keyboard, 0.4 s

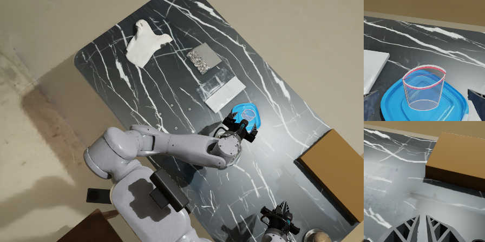R 384 1171 -23, 45 59 67, 84 -2 -55, 6. L 269 1241 314, 47 57 67, 82 0 -58, 83. Camera 1351, 0 97 24, 100 0 0

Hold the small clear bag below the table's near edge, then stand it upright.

R> x1 L> d22 f34 w27 q1
